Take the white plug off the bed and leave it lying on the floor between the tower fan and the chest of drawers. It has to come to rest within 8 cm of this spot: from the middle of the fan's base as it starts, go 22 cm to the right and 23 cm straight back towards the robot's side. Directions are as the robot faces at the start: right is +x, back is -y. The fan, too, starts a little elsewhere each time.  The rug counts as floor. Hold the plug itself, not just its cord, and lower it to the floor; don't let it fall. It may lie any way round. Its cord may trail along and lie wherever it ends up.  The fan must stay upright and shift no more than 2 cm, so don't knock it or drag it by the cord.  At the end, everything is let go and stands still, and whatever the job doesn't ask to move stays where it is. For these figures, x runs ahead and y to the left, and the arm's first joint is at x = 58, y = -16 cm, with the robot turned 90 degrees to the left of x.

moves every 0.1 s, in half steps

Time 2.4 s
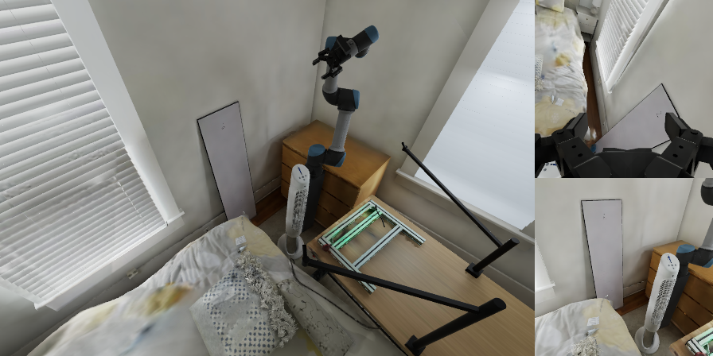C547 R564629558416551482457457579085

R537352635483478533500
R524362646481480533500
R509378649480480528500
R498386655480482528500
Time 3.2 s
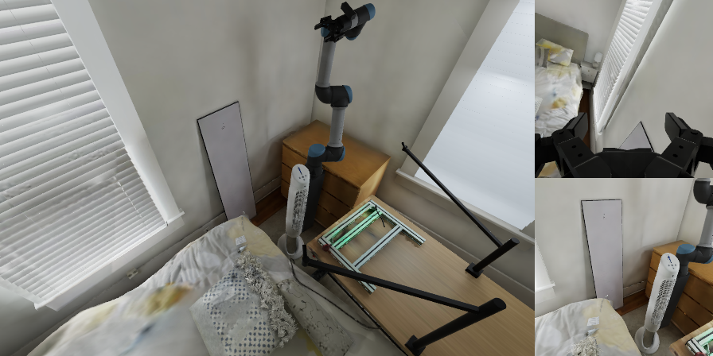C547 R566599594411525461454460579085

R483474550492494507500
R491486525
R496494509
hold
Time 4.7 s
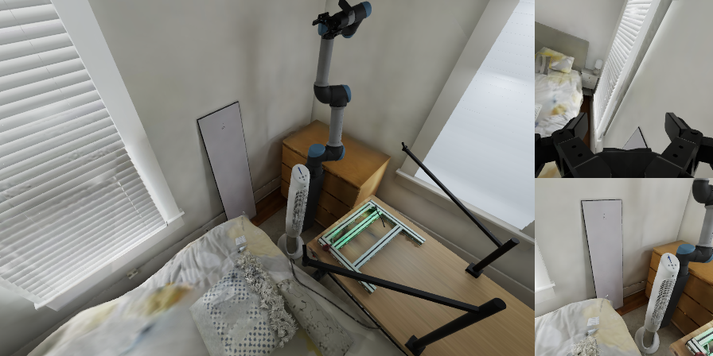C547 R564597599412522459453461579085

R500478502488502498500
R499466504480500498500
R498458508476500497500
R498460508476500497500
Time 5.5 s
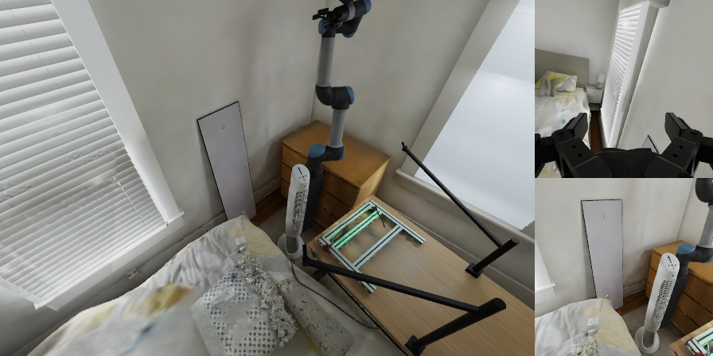C547 R564588601412515455453478586085

R498474512471500494500
R498482512473500494500
R498488512475500495500
R498492510474500497500
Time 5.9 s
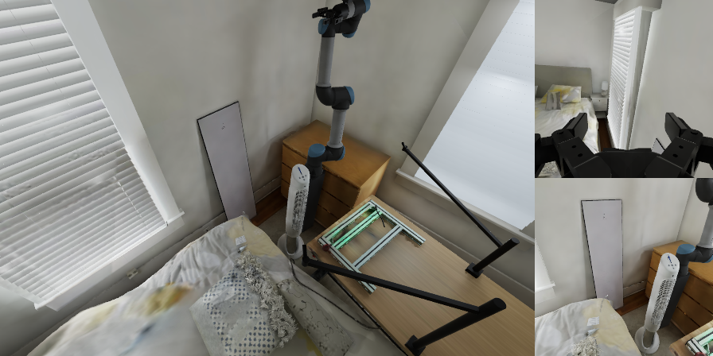C547 R564586603412512454452488587085

R498494508480500498500
R499500504484500499500
R500506502488500499500
R500508502490500500500
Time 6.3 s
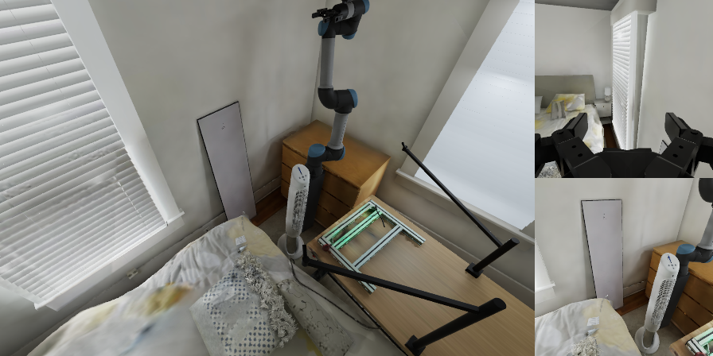C547 R563585604412509453452497588085

R500508502490500498500
R500508502492500498500
R500508502492500498500
R500508502492500498500
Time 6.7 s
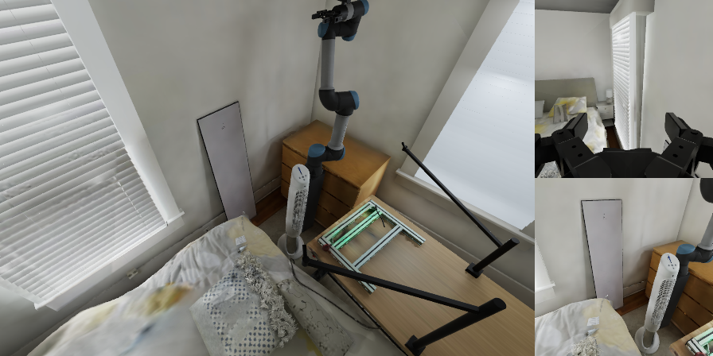C547 R563586604412508452452501588085

R500508502492500498500
R500508502492500498500
R500508502492500498500
R500508500492500500500
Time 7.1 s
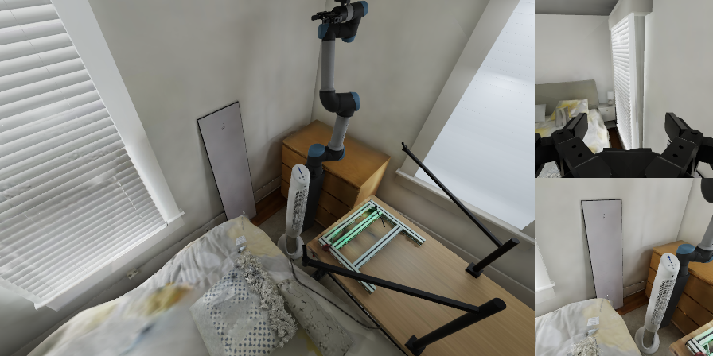C547 R563587604412507452452504588085

R500506500494500501500
R500504500
hold
hold
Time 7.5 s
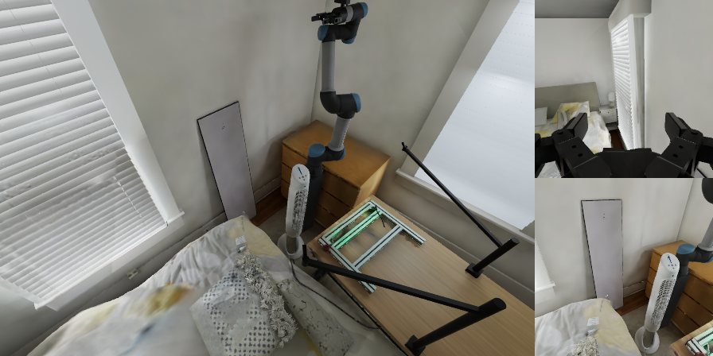C547 R563588605412505452452506588085

hold
hold
R498500502
R491504512498498500500
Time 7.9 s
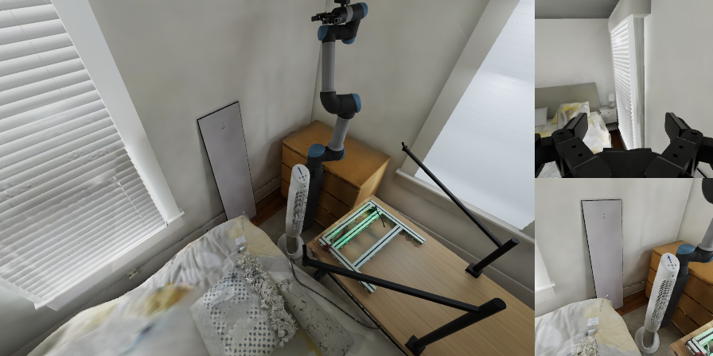C547 R563588605412505452452506588085

R480510526496496499500
R466518544494490499500
R447526558492486498500
R424536570490482500500
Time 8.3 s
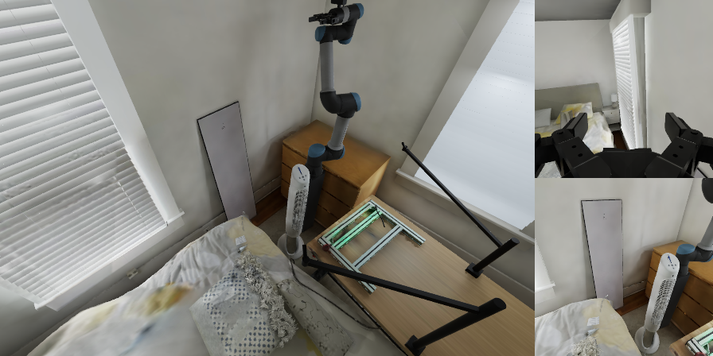C547 R560589609414505449449508586085

R398546576488478499500
R370558574486476499500
R342570562486472497500
R315584542484470497500
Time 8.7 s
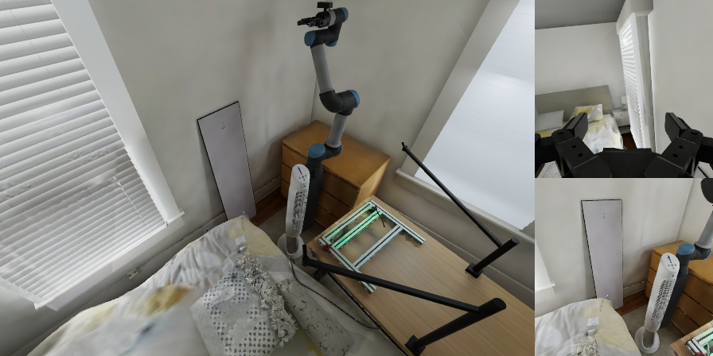C547 R548595618419502442443512581085

R292596515483468494500
R272606484481466494500
R321586474485474495500
R318594443485472493500
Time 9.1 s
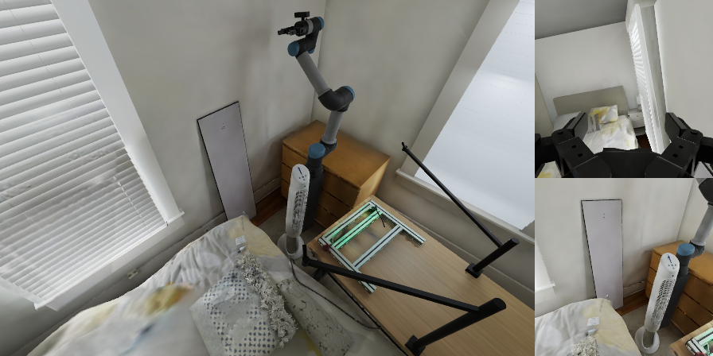C547 R521607619428499431432519571085

R317602410486472491500
R308616375486468491500
R350594390490476492500
R353602362490474492500
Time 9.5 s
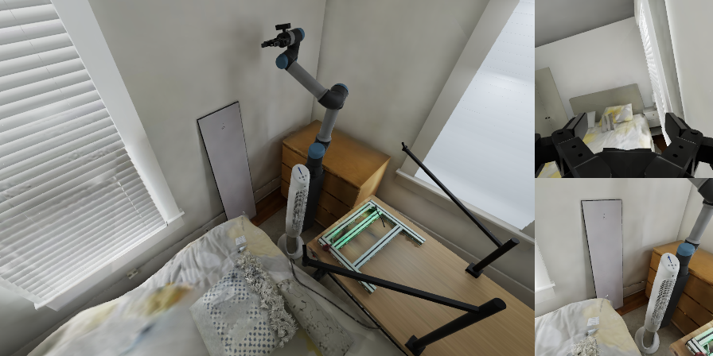C547 R501618610435497424426525562085

R365610336490474490500
R371620307488472489500
R405596341490478490500
R420600330492478490500
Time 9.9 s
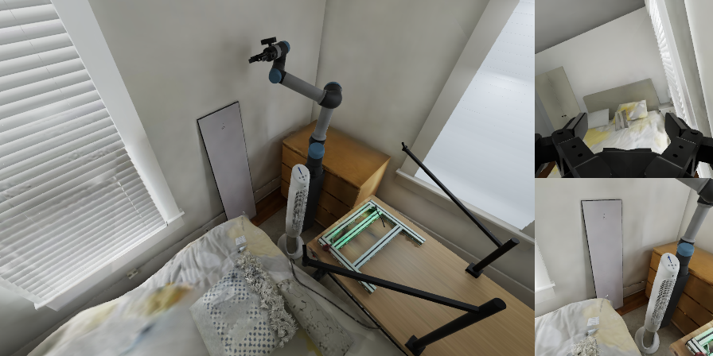C547 R485631591444496418421531553085

R437598323492478490500
R449602315492478490500
R462600314492478490500
R477590331494480491500
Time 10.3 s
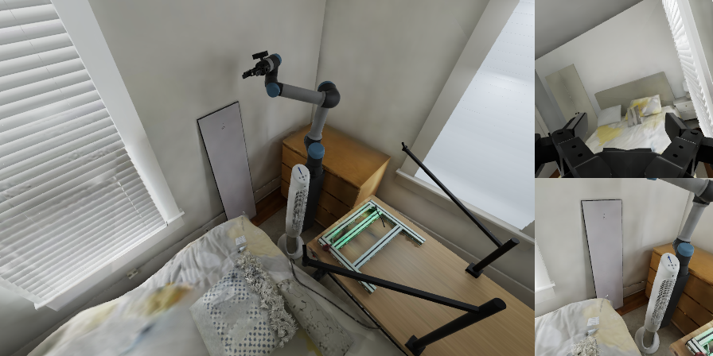C547 R477643570451496413418536545085

R487574358495484493500
R496554395497488495500
R500534433498492498500
R502518460
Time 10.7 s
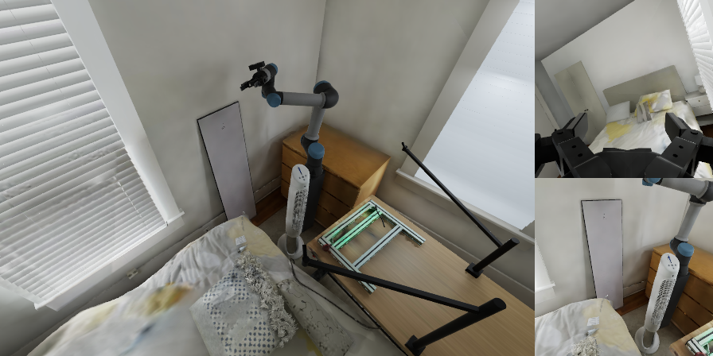C547 R476652554457496410416539539085

R502508480
R502502490
R501500494
hold
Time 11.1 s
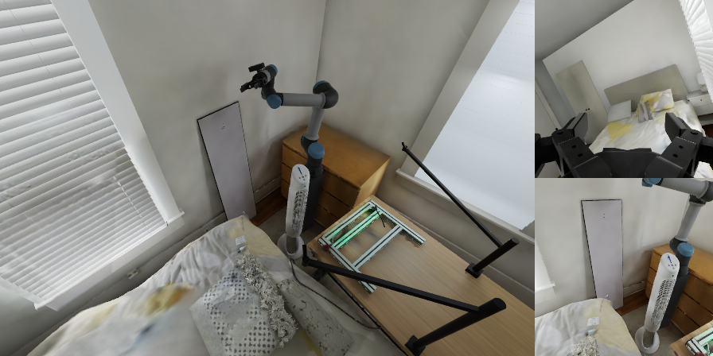C547 R476653552457496410416539538085

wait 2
R484512486501500496500
R440548455503502486500
R378610400510502473500
R315696332519504459500
R338678349518504465500
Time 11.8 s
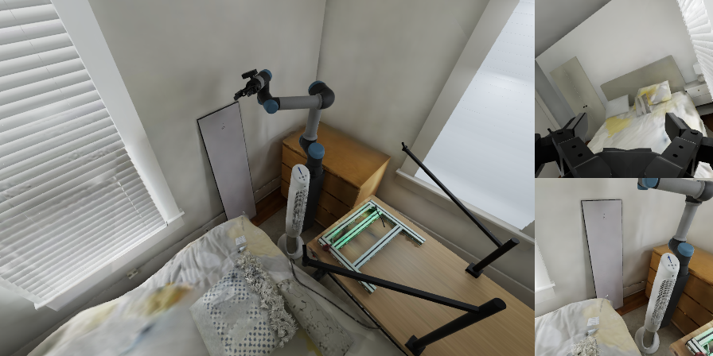C547 R464664542456503410420545540085

R380640380516504473500
R366704332526504467500
R402662367522502474500
R376772285539504463500
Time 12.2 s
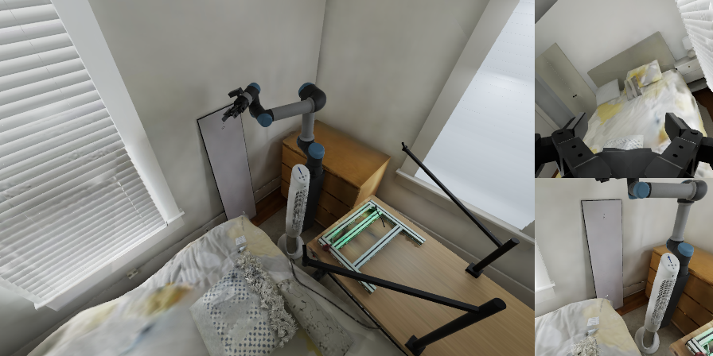C547 R448685524456516412427552545085

R406724325533502470500
R431676363525502479500
R437768305541500472500
R456716343533500478500
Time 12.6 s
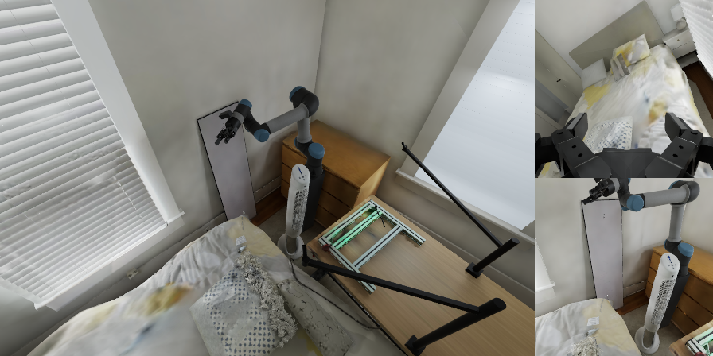C547 R438712504458533415434553553085

R467676374528500483500
R484782315548498477500
R493730351541496482500
R497688381534496487500
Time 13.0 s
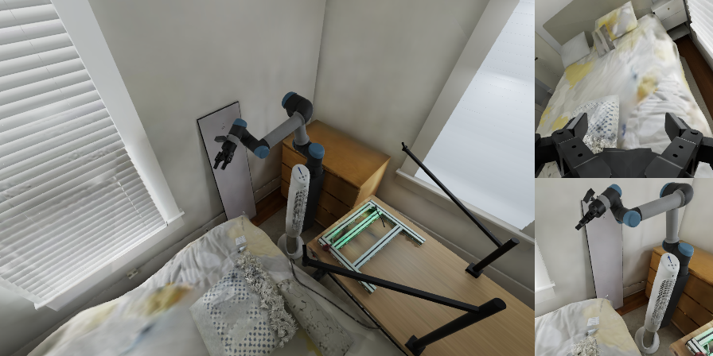C547 R435739485462549422438549561085

R526788332553494483500
R526732367541494488500
R524690395535496491500
R560780361553490491500
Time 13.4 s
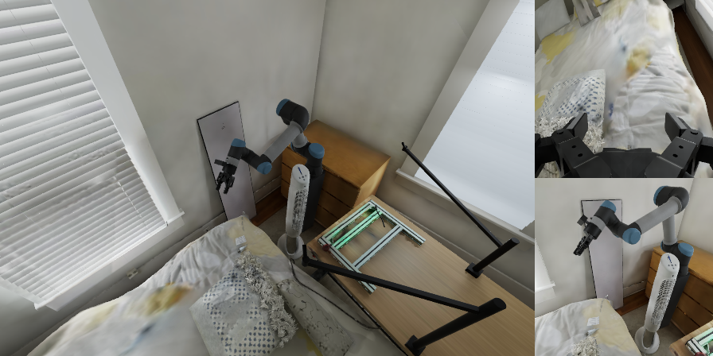C547 R438766469467564431439542568085

R552724392544492493500
R545682415536494493500
R580756394552488495500
R567704418542490497500
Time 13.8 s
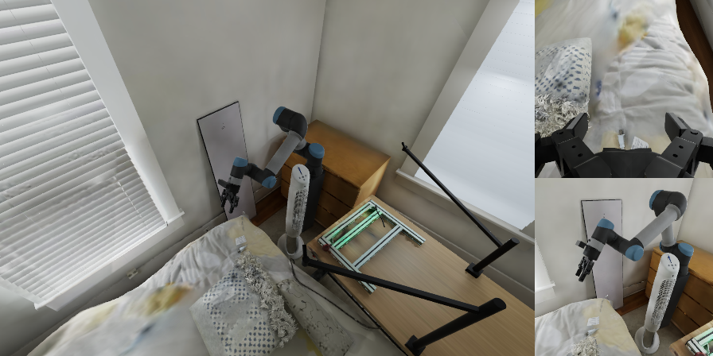C547 R445793456471576442438531572085

R607780402559484500500
R587720427547486502500
R609752429556482504500
R584688450542486503500
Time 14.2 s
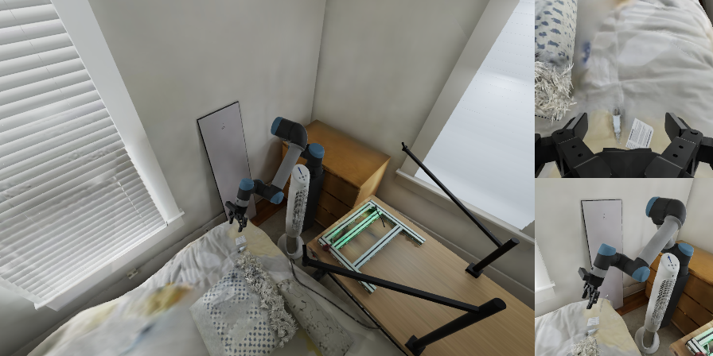C547 R456821446474587458433515573085

R589692458544484505500
R576656469536486504500
R556614479526490503500
R535576487518494502500
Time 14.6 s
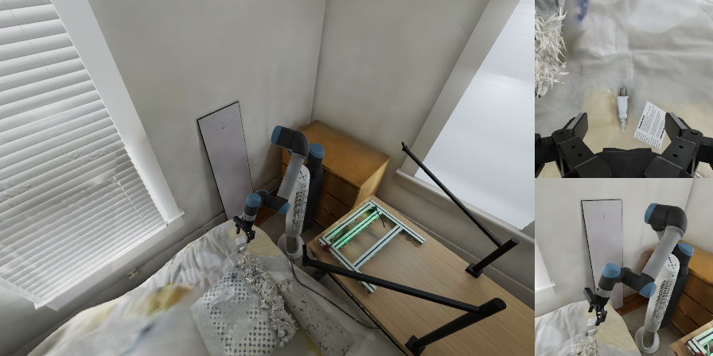C547 R464839443474592470429503571085

R520544492510496500500
R509524496
R505514497
R502510498
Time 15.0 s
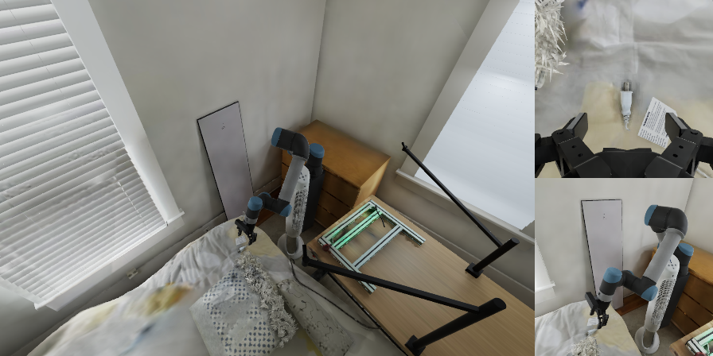C547 R467843442474593473428500570085

R500508498
R500508500
R500506500
hold
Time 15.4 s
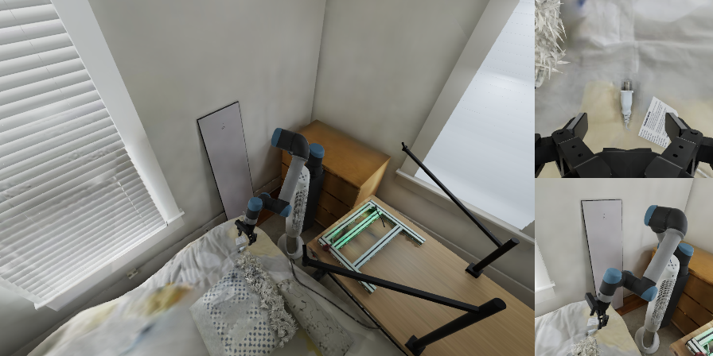C547 R467844442474593473428500570085

hold
hold
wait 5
R495510495500498502460
R493520492500498502460
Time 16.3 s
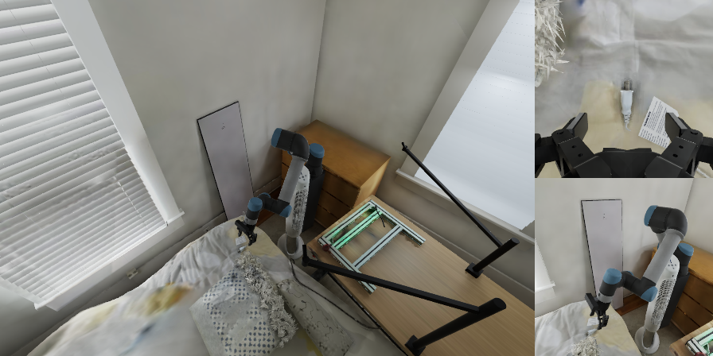C547 R467845442474593473428500569085

R491528492500496502460
R490534492
R488538489500494500460
R486542489500494500474
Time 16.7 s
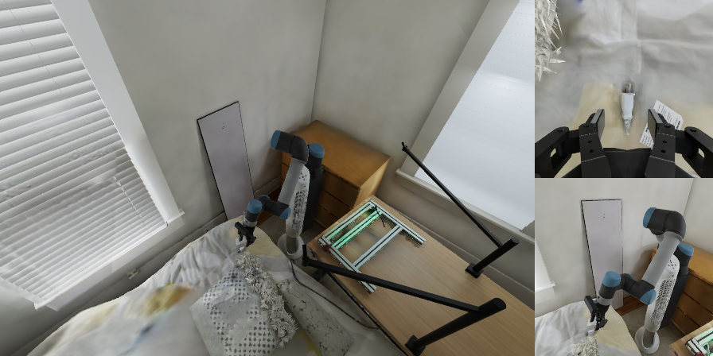C547 R466848440474593473427500568049

R488534491500494500487
R488536491500496500491
R488536491
R488536491
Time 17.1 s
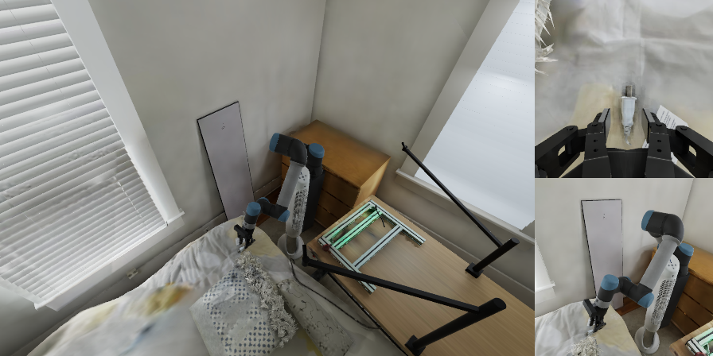C547 R465853439475593472425500567036

R488536491
R487534493
R489528494
R491522496
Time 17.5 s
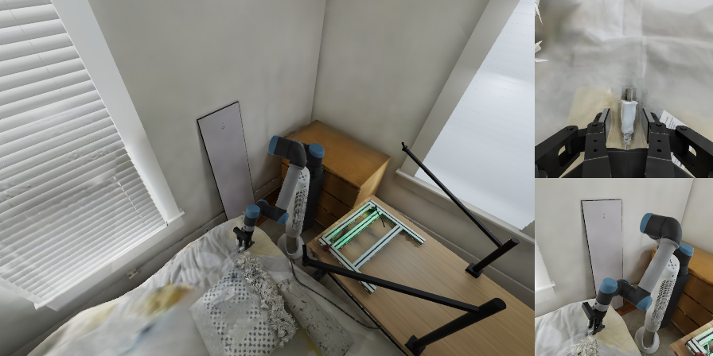C547 R464857438475593472425500566036

R493516496
R494510499
R496506501500500500464
R498504502500500500464
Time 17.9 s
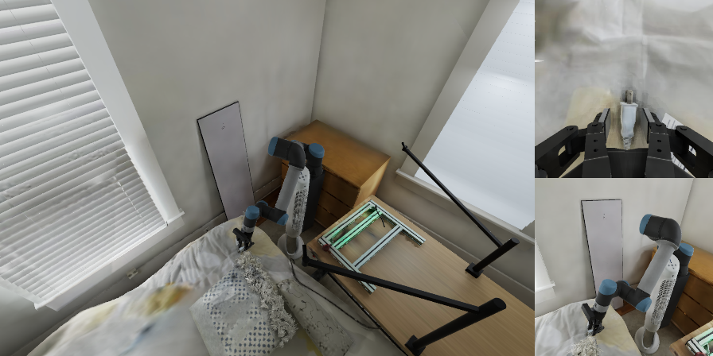C547 R463859437475593472425500566036

R498502502500500500464
hold
R498500502500502500473
R498500502500502500484
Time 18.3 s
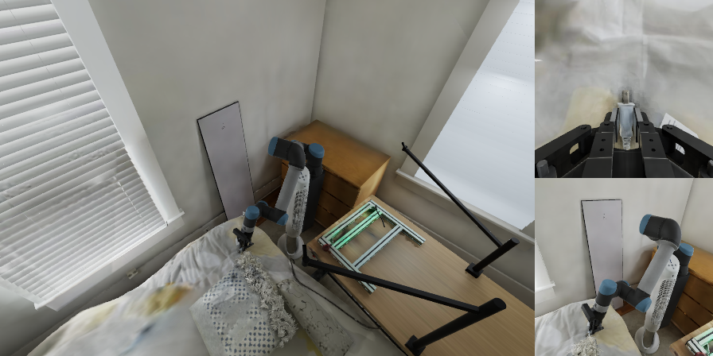C547 R463859437475593472425500566017

R498500502500502500484
R498500502500500500484
hold
hold
